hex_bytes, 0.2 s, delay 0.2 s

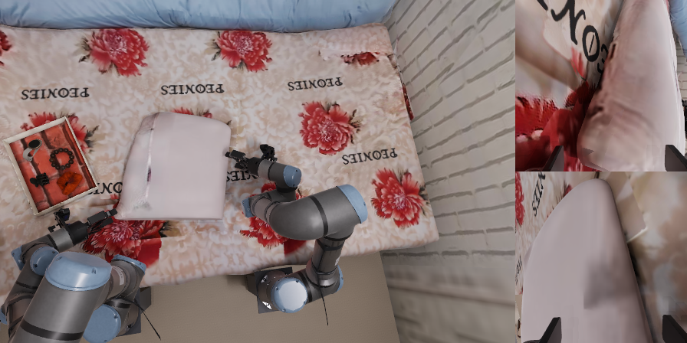R 107 1278 407, -72 59 36, 52 81 -27, 88. L -331 1277 160, 73 44 52, 36 -90 25, 88. Camera 1325, 17 95 27, 99 -17 0

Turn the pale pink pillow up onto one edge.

7FF80F7FB7FD7FB80300081083286E800800800000
